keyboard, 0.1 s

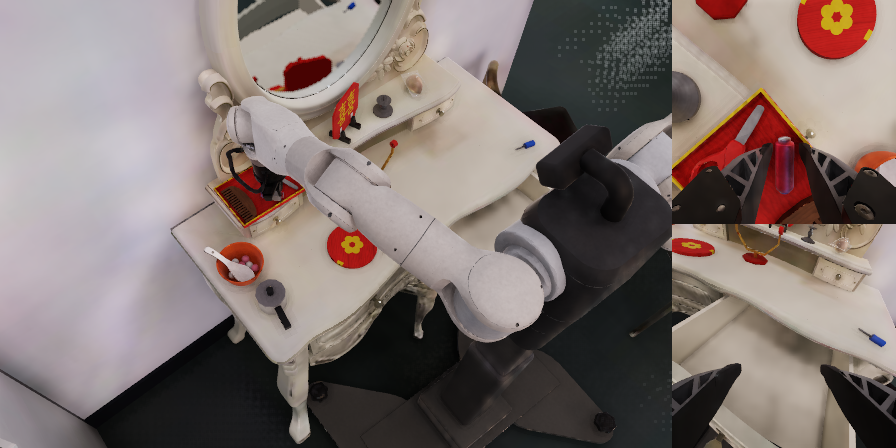R 531 1155 729, -66 59 47, 45 -19 87, 82. L -143 1111 772, 10 100 0, -4 0 -100, 28. Camera 1357, 0 85 52, 100 0 0

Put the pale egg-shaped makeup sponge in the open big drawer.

R> a1 w2
